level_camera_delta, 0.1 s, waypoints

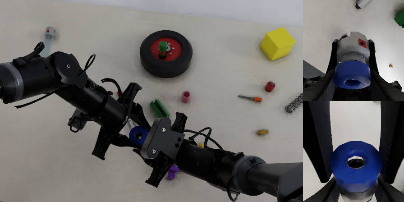R -17 645 252, -70 57 42, 42 -15 90, 44. L -27 596 248, 59 80 -15, 43 -15 89, 41. Camera 722, 0 87 49, 100 0 0

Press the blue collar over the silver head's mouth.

R500501500500499500456 L501508502500499500459
